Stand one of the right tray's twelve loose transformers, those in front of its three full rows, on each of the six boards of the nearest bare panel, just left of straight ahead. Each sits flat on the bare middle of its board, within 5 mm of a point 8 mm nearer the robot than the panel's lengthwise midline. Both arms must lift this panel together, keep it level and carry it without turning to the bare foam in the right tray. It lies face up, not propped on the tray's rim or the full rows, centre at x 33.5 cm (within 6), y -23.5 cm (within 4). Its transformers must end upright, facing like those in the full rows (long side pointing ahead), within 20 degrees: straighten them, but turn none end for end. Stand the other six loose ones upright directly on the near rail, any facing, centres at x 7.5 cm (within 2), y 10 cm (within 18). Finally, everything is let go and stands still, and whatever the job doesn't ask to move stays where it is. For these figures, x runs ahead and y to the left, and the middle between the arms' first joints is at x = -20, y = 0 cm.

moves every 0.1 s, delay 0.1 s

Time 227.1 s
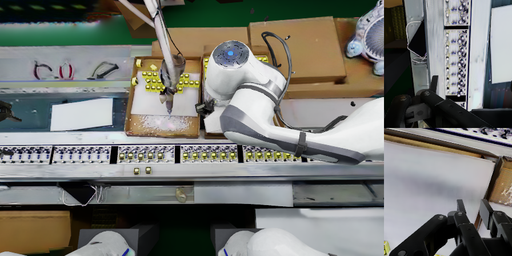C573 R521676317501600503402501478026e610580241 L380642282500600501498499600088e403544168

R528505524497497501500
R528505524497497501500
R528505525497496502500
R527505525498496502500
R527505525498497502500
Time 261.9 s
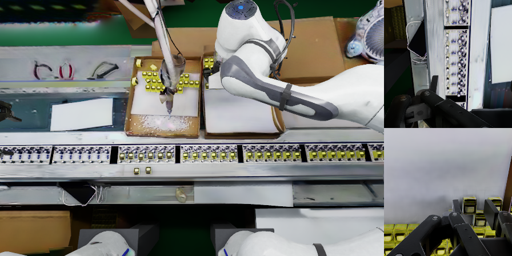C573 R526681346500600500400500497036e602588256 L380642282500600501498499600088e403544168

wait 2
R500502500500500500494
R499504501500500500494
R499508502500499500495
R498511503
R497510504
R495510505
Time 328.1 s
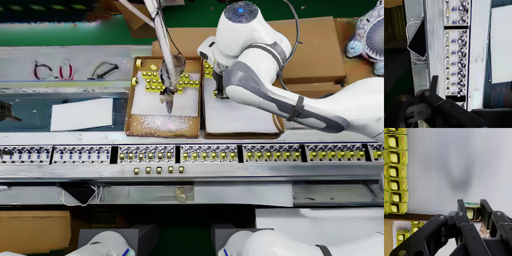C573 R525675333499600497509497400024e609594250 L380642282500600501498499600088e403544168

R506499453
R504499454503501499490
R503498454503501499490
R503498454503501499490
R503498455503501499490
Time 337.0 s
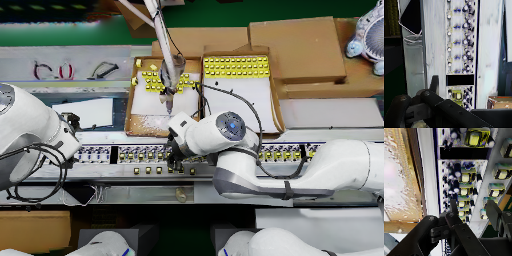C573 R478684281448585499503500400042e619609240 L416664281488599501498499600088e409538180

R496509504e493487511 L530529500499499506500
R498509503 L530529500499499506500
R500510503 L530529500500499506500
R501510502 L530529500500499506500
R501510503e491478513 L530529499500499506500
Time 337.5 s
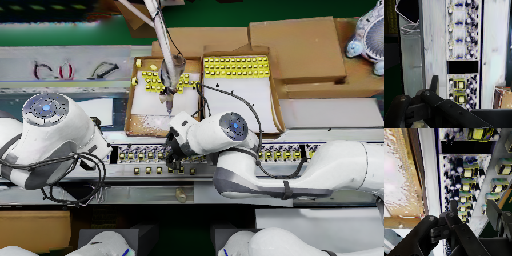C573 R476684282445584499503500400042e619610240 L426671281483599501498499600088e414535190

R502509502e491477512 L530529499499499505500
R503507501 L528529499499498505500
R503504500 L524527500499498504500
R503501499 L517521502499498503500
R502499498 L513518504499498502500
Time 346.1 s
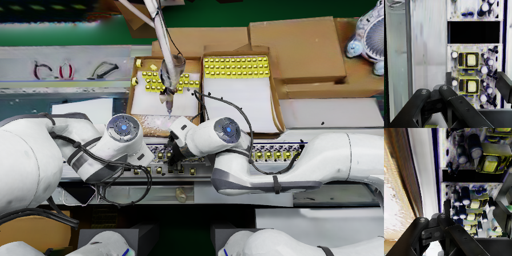C573 R476697282447585498503499400058e614606247 L442697281476597500497499600058e440537224

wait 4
R500499499 L500499498
R500498498 L500498497
R500495498 L500495497
R500493498 L500493497
R500490498 L500489497
R500486498 L500486497
R501481500 L501482498
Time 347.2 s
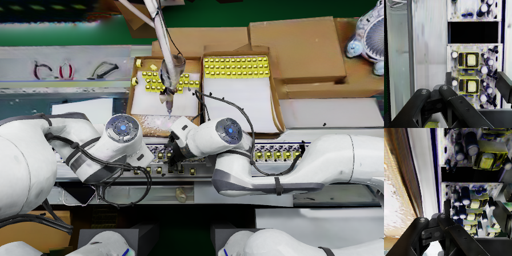C573 R477695282446584498503500400058e615606246 L442695280476597500498499600058e438536221

R502477501 L502478499
R504474501 L504474499
R505472500 L505472499
R508471500 L508471498
R511471499 L511471498
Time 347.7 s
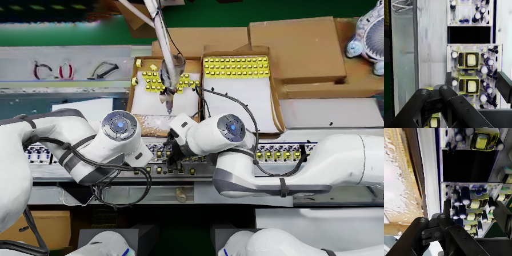C573 R477687282446584499503501400058e617602243 L443686281475597501497498600058e432533213

R516473499 L516474498
R520475499 L520476498
R525480500 L525481499
R529483501 L529484501
R535488503 L535488503
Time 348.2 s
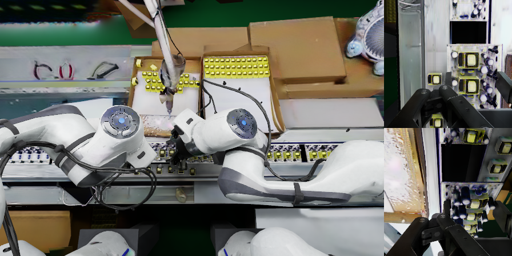C573 R482677281447585499504501400058e620598234 L448678279475597501497498600058e426533203

R539491505 L539491505
R543494506 L543494506
R545496507 L545496506
R546498508 L546499507
R547499509 L547502508498500502490
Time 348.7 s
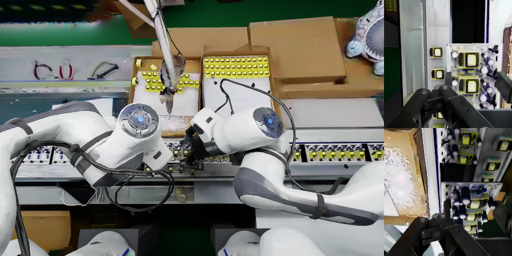C573 R494674281447585498503500400058e625596218 L460673279478597502498497600058e427533203

R547499510e507515454 L547504508497499503490
R547497510e505516455 L547506509497499503490
R547496511 L546507509497499503490
R547495511 L546507509497499503490
R546495510 L546507508496499503490
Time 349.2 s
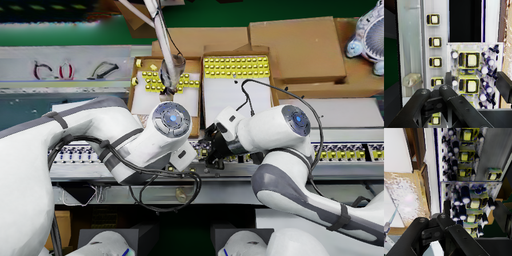C573 R509675282448586498503499400058e627597202 L475672280478598503498496600058e433533207

R547495510 L546507508496499503490
R547495511 L546507508497498503490
R548495513 L547508509497498503490
R548495515 L547508512497498503490
R548495518 L547508514497498502490
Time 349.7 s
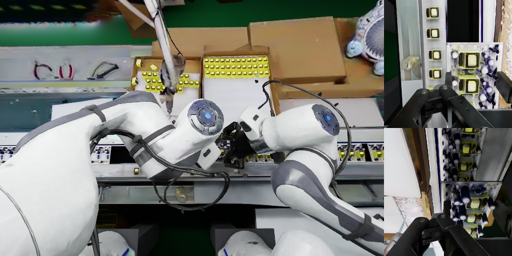C573 R524674282448585498502499400058e627598189 L490671282478597503499496600058e441534211

R547495521 L546509517497497502490
R546495523e500507495 L545510519497497502490
R545496526e502505502 L544510522497497502490
R545496529 L544511525497497502490
R544496531 L543511527496497502490
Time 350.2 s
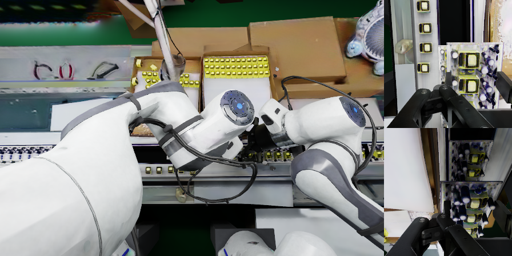C573 R537673287448585499501499400058e626599184 L503670287477597504500496600058e450536216

R544497533 L543512529496497502490
R543497534 L542513530496497502490
R542498536 L541514531496497502490
R541498536 L540515532496497502490
R541498536 L539515532495497502490
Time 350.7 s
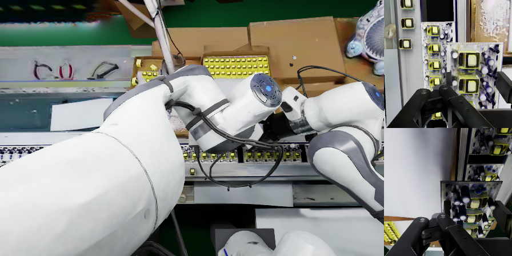C573 R549673296448585499501500400058e626599187 L515669296477597504499495600058e458540222

R538499537e505503528 L537516533495498501490
R536499538e505503530 L535517534495498501490
R532500540 L530518536495498501490
R528501541 L527519538495498501490
R524503543 L522521540495498501490
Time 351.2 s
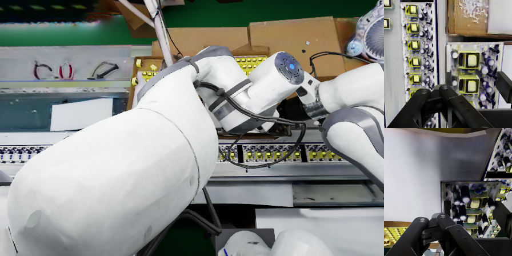C573 R559672307448586500502501400058e627599195 L525667306476597505499495600058e466546229

R520504545 L519523542495498501490
R517506546 L516524543494498501490
R515507546498499502490 L514525543494498500490
R514509545498499502490 L512528542494498500490
R513511544499499503490 L512530541495498500490
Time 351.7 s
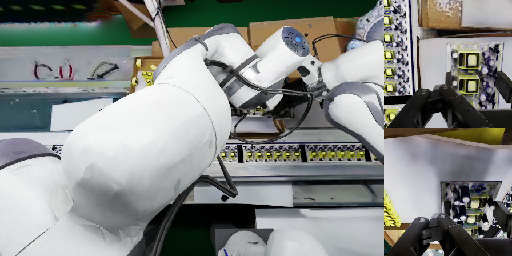C573 R562671322449586500502501400058e627599208 L528667321476597505499495600058e471553236

R513514541499499503490 L511533538495498500490
R512517538498499503490e495509539 L511535535494498500490
R511520533498499503490e495510535 L509538530494499500490
R510521528498499503490 L508540526494499500490
R509519521499499503490 L508538518495499500490
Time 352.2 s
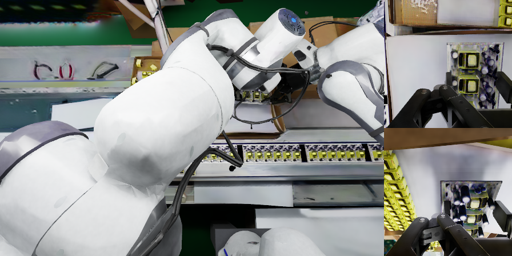C573 R562674335449586499502501400058e625600220 L529670334476597504498495600058e475561244

R508519516499499503490 L507537514495499500490
R508518513499499504490 L506537511495499500490
R507518511499500504490 L505537509495499500490
R506516509499500504490 L504535508495500500490
R505517509499500504490e498507511 L503535507495500500490
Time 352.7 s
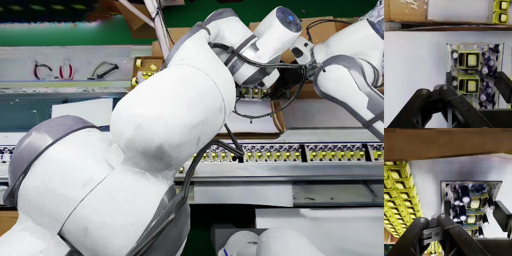C573 R563677338450587499503500400058e624601225 L529673337476597504498495600058e477565247

R504518509499499504490e498508512 L503536507495499500490
R504517508499499504490 L503535506495499500490
R505516508499499503490 L503535506495499500490
R505515507499499503490 L504534505495499500490
R505514506499499503490 L504533504495499499490
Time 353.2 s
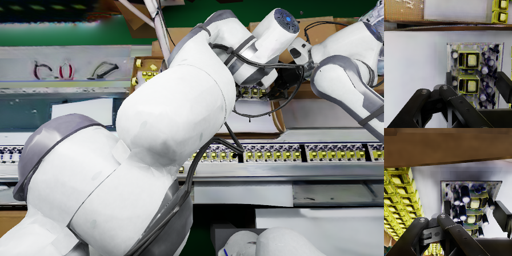C573 R563680340449586499503500400058e624601226 L529675339475597504498495600058e477567248

R505514505499499503490 L503532503495499499490
R505513505499499503490 L503531503495499499490
R505512505499500503490 L504530503496500499490
R506511505499500503490 L504530503496500499490
R506511505499500503490 L504530503496500499490
R506511505499500503490 L504530503496500499490
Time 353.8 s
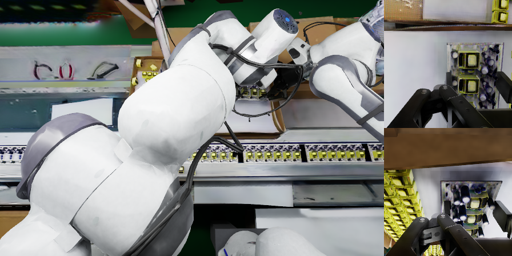C573 R563681340449586499503500400058e624602227 L529676339475597504498496600058e478568249

R505510505499499503490 L504528502496500499490
R504507504 L502525502497500500490
R501503503 L500519501
R499499501 L497514500
R498496500 L497508498
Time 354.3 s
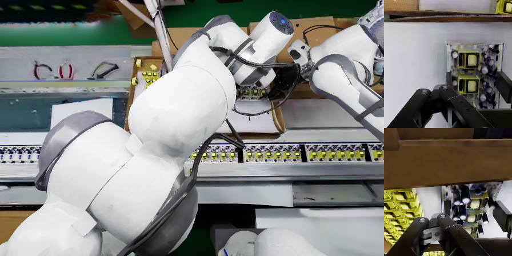C573 R565685341448585497503499400058e623603229 L531682340477597501497499600058e479572251

R498495498 L497503497
R498494498 L497500497
R499494498 L498499497
R499495498 L498499497
R499496497 L498499497
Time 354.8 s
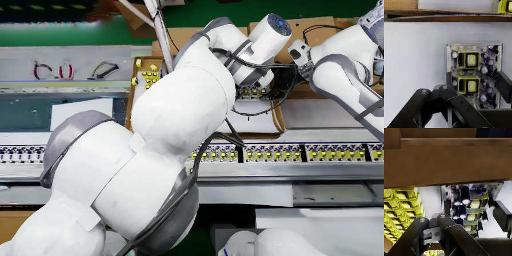C573 R564684342447585498503499400058e623604229 L530684340476597500497499600058e479574252

R499497497 L498499497
R499499497 L498499497
R499501497 L498499497
R499502497 L498499497
R499502498 L498499498
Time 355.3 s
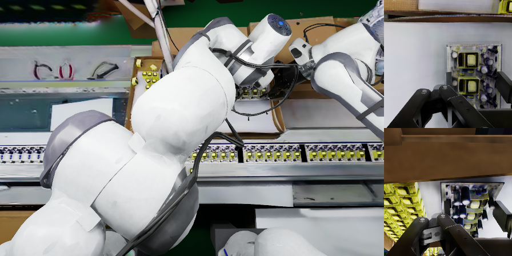C573 R564683341447585497504499400058e623603229 L530684340476597500497500600058e479574252

R500502498 L499498498
R500502498 L499498498
R500501498 L499498499
L499497499
L499497500
L499497500
L499497500
L499497501
R500502501 L499498501
R500504501 L500499501
R501507501 L500502501
R501509501 L500504501
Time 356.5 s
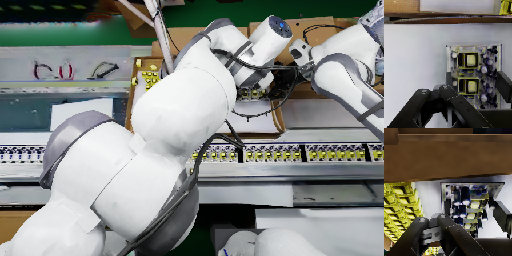C573 R564683341446584497504499400058e624604228 L530684339475597500498500600058e479573252

R501510501 L500506501
R501511501 L500507501
R502511502 L501507502
R503511503 L502507503
R503511503e499496503 L503506503
R504511504e498495503 L503506504
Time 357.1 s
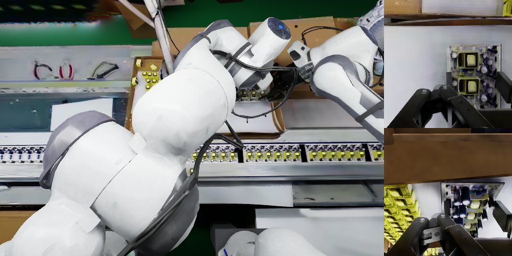C573 R563684340446584496504498400058e624604228 L529685339475597499498500600058e479573252

R504510504 L503506504
R505509504 L504505504
R506508504 L505505504
R506508504 L505504504
R505508504 L505504504
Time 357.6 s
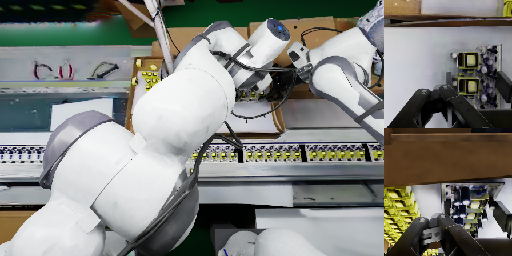C573 R563685340445584497504498400058e624604228 L529686339474597500498500600058e479573252

R505507504 L505503503
R505506503 L504503502
R504504502 L504502501
R504502502 L503502501
R503502502 L503502501
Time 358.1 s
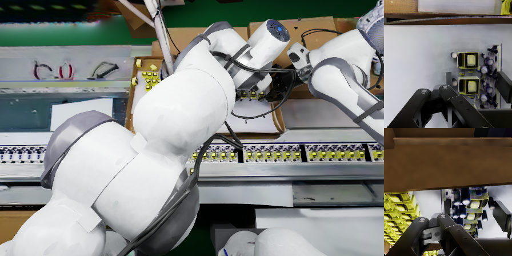C573 R563686341446584498503500400058e624604228 L529686339475597501498499600058e479574252

R503502502 L502502500
R503502501 L502502500
R502502501 L502501500
R502502501 L502501500
R502502501 L501501499
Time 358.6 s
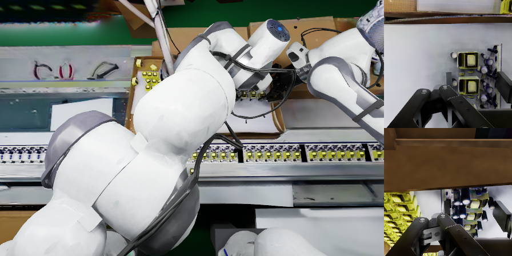C573 R564686341447585498504500400058e623603229 L530686340475597501498499600058e479574252

R502502500
R501502500 L500501498
R501502500 L500501498
L500501498
L500501498
L500501498
L500501498
L500501498
L500501498
R500502499500501500516 L500501498499499500516
R500501499500501500516 L500501498499499500516
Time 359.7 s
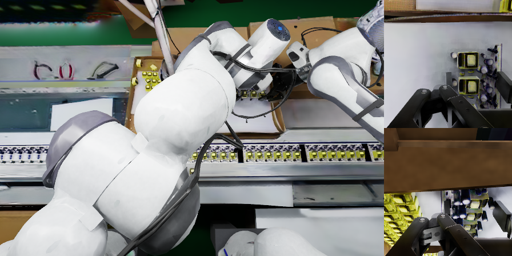C573 R564686341447585498504500400058e623602229 L530686340476597501498498600058e480574252

R500501499500501500516 L500500498499499500516
R499499499500501501510 L501499499500499500510
R493493499 L504493503
R490488499 L505487503
R489483499 L504482502
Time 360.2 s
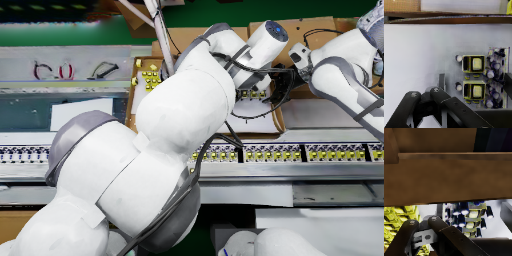C573 R567688341448586497503499400074e623602229 L529688339475597499497501600073e480575253

R489478499 L503479501
R489472499 L502475500
R490468497 L502470499
R492465495499500503500 L503466498
R493463493498501503500 L504463497
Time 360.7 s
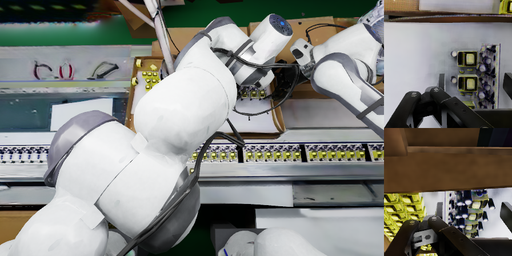C573 R567684343449586499504501400074e623600229 L530684340475597499497500600073e480574252

R494465493498501504500 L505465496
R495467493498501504500 L506467496
R494472493498501504500 L506473495
R493477494498501504500 L505478496
R491482494499501504500 L503484496
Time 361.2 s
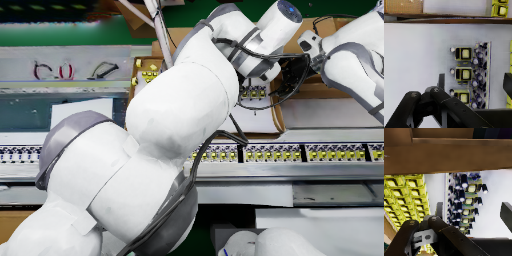C573 R569675343450587498504501400074e622596228 L532675340475597499496500600073e479572251

R490486494499501504500 L502488496
R490488493499501504500 L501490496
R490488493498501504500 L501490496
R490488493498501504500 L501490496
R490489494499501504500 L500490496
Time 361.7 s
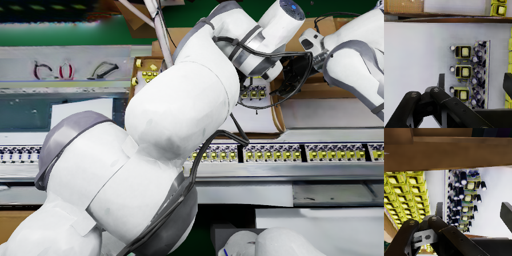C573 R569674342450586498504500400074e622596228 L533674340476597499496500600073e479572251

R492493496499502503500 L499492496
R493497497500502503500 L497495497
R494500497 L496499497
R495501499 L495502498
R496501501 L496503500
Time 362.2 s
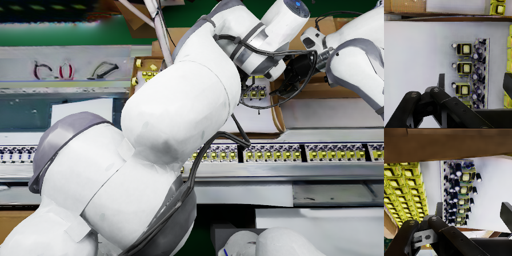C573 R568671341448585497504499400074e623596226 L533671339476597499497500600073e478570250

R497501503 L498502501
R499501503 L500501502
R500500503 L502500503
R501500503 L502500503
R502500503 L502500502
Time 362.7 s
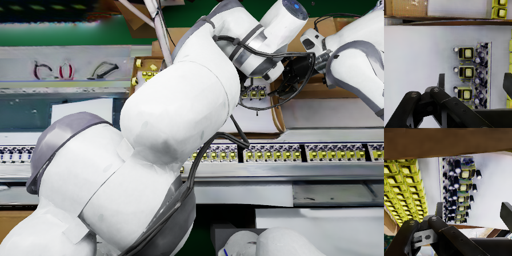C573 R566671340446584498503499400074e623597226 L532671339475597499497500600073e478570250

R502501502 L502500502
R502501501
R502501501
R502501500
R502501500
R502501500
R502501500
R502501500
R502501500
hold
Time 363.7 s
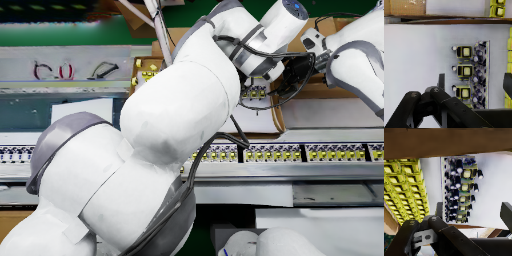C573 R567671341446584498503500400074e623597226 L533671339475597500497499600073e478570250

hold
hold
hold
hold
hold
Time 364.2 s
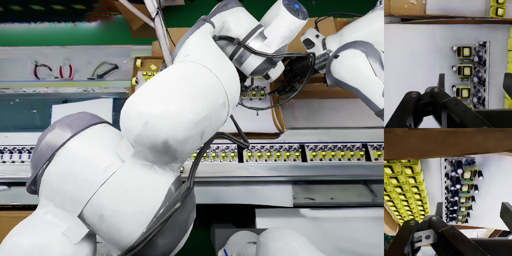C573 R567671341446584498503500400074e623597226 L533671339475597500497499600073e478570250

hold
hold
hold
hold
hold
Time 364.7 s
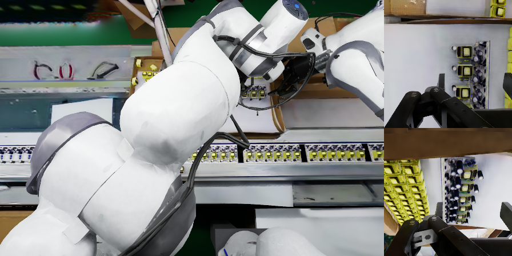C573 R567671341446584498503500400074e623597226 L533671339475597500497499600073e478570250

done
